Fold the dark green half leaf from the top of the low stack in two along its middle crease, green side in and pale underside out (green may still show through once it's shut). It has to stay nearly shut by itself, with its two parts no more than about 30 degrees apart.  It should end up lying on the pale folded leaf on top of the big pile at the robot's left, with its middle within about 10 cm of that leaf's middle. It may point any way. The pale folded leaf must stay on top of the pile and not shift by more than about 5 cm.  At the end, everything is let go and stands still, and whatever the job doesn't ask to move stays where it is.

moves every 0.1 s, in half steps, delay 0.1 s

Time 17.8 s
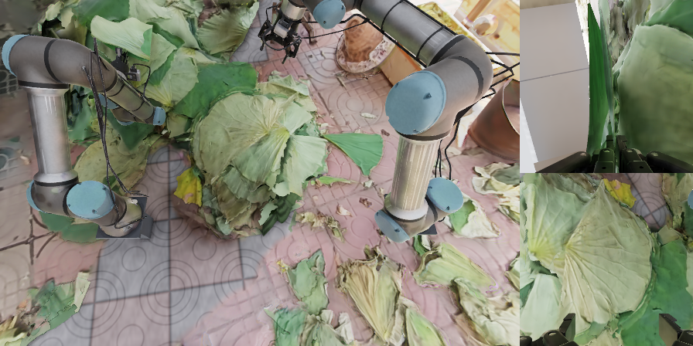C565 R508686453469595497413473542087 L346715501494513599479597486006

hold
L500504500500502500516
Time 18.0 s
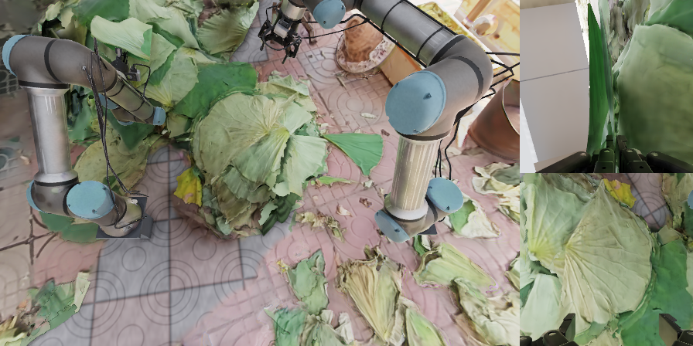C565 R508686453469595497413473542087 L346716501494513599479597486006

L500510500500502500516
L502522500494500499516
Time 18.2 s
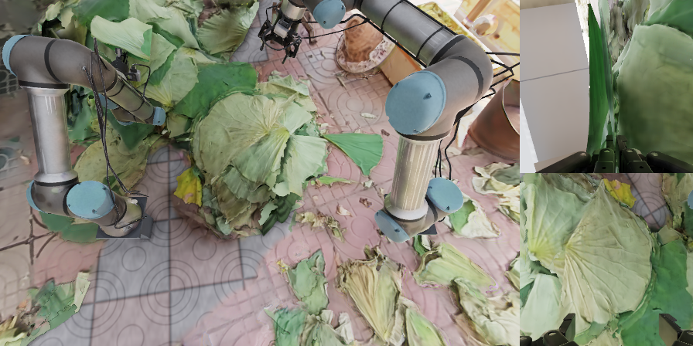C565 R508686453469595497413473542087 L346716501494512599479597487006

L502532500488500498516
L502540498480500499509
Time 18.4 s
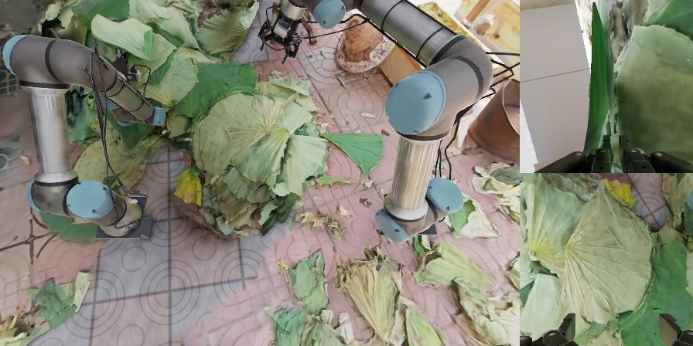C565 R508686453469595497413473542087 L346717501494513599479597486017

L501546496475500497500
L502538486477500497500
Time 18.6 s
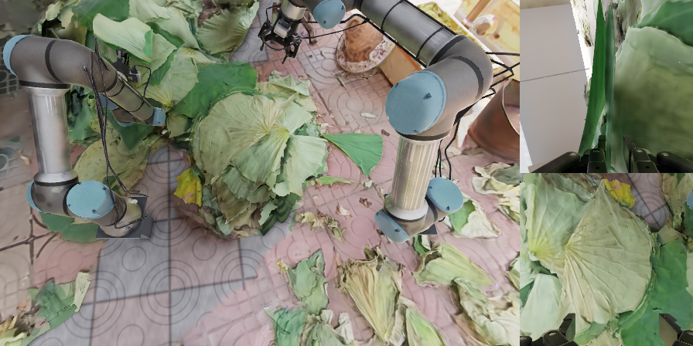C565 R508686453469595497413473542087 L346720501494518598480596481022

L503530475480500499500
L503518451484500498500
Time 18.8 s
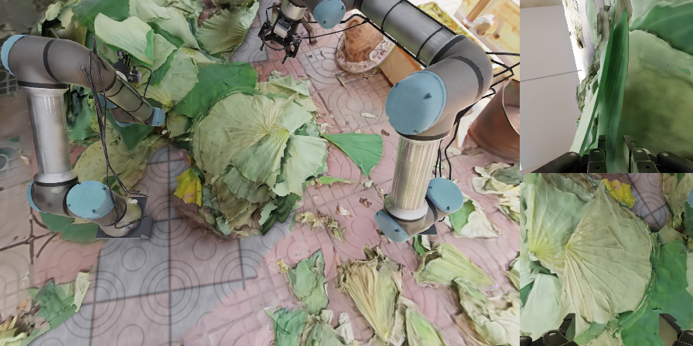C565 R508686453469595497413473542087 L346723500494523597480595476022

L504508431488500500500
L507494408490500499500
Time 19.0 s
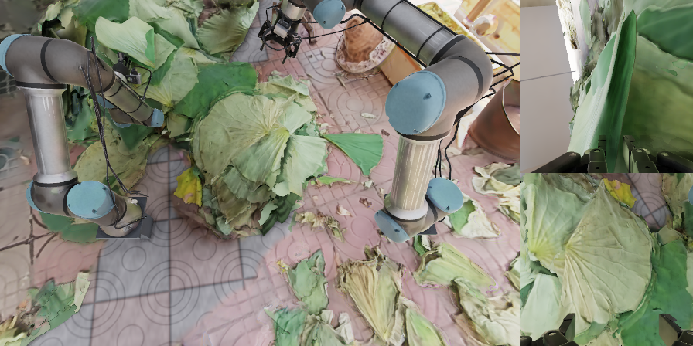C565 R508686453469595497413473542087 L346724498494526596480594474022

L508482390492500499500
L509452380490500499510
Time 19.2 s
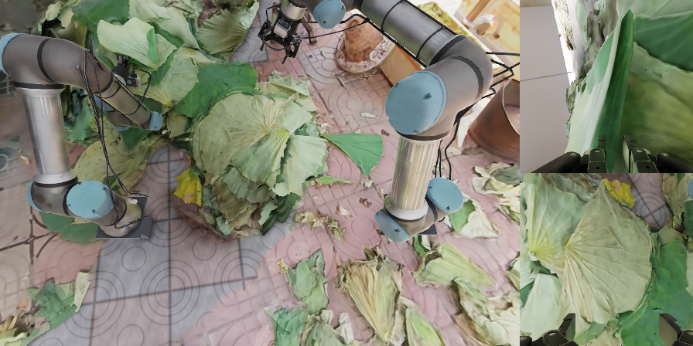C565 R508686453469595497413473542087 L347724493494528596480594471022

L508428376488500498510
L508394386484500498526
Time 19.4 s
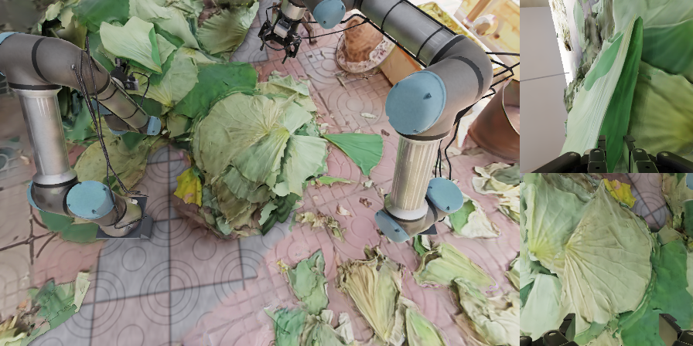C565 R508686453469595497413473542087 L347722486494530595480593470022

L508370398480500499526
L507368420478500499533
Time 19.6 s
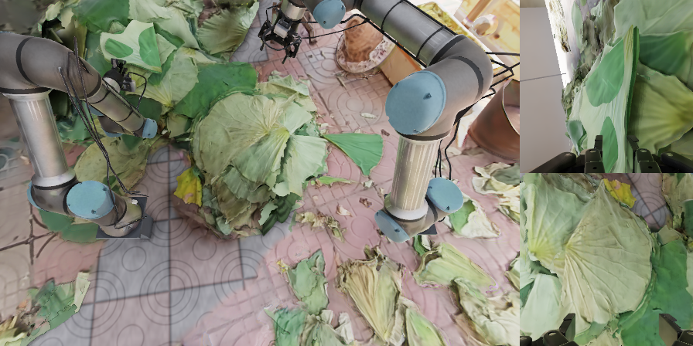C565 R508686453469595497413473542087 L348716479494533594481592467030

L505372437480500499530
L502406457484500498520
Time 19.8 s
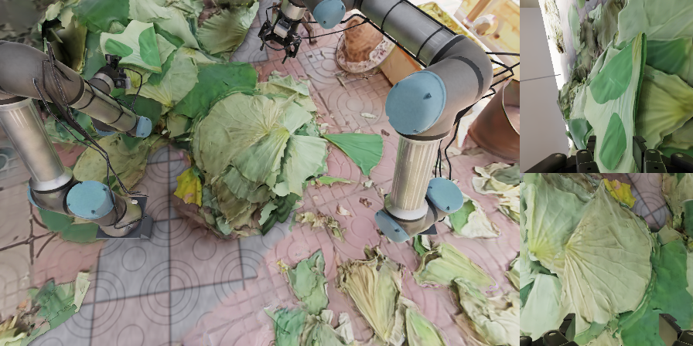C565 R508686453469595497413473542087 L348706473495538592481590461048

L502438471490500499514
L502466484494500499505
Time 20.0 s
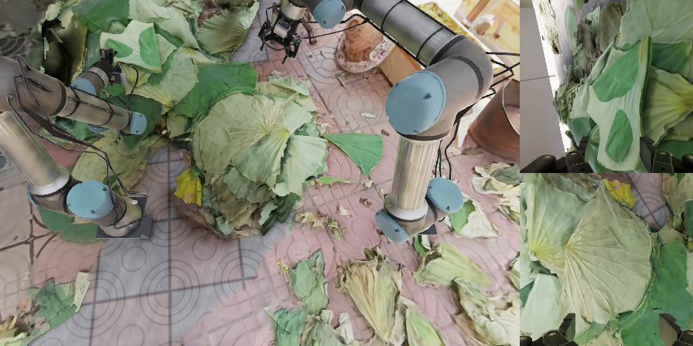C565 R508686453469595497413473542087 L348700471495541591481589459061

L501482492
L501492496
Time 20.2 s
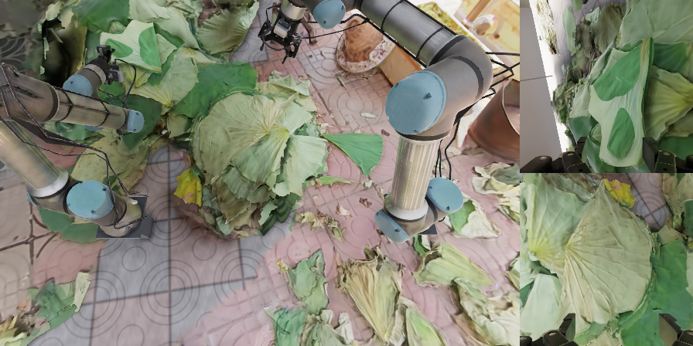C565 R508686453469595497413473542087 L348699470495542591481589458062

L502496498
hold
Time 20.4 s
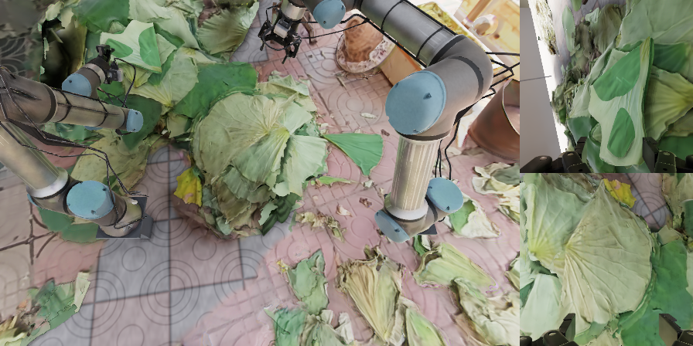C565 R508686453469595497413473542087 L348698470495543590481588457062

hold
hold
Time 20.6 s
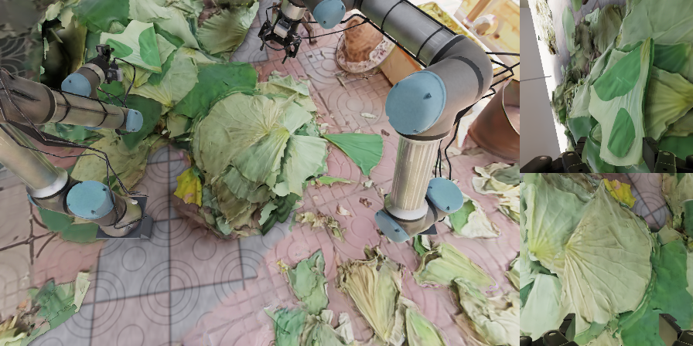C565 R508686453469595497413473542087 L348698470495543590481588457062

hold
hold
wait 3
